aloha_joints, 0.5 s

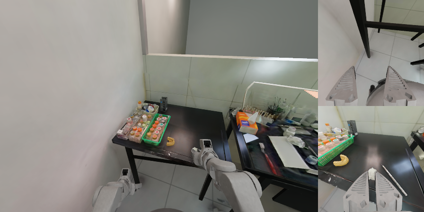R joints -73 3 -7 -133 -2 -61 -6, 505 -184 27, 75 0 -66, 0 -100 0, 24. L joints 69 0 0 -101 0 54 1, 410 234 -200, 47 1 -88, 1 -100 -1, 119. Base. Camera 46 27 659, 84 2 -54, 1 -100 -2
[1.198, -0.004, -0.003, -1.763, -0.004, 0.951, 0.018, 0.99, -1.272, 0.053, -0.117, -2.316, -0.035, -1.068, -0.097, 0.20, 0.000, 0.000, 0.000]

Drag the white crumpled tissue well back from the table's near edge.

[1.198, -0.004, -0.003, -1.763, -0.004, 0.951, 0.018, 0.99, -1.176, 0.069, -0.120, -2.213, -0.036, -1.053, -0.106, 0.20, 0.000, 0.000, 0.000]
